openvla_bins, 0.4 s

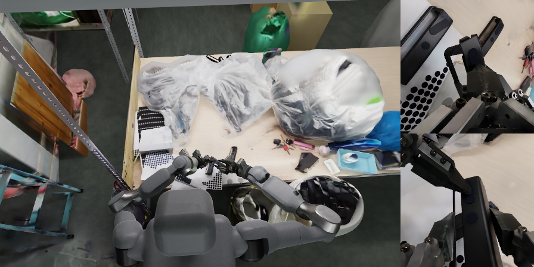R 103 181 1405, -64 -12 76, 61 -68 41, 42. L 81 161 1396, 58 1 81, 59 -70 -41, 0. Camera 1395, 0 -51 -86

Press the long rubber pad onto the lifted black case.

129 128 128 128 128 128 92 127 126 126 128 128 128 0
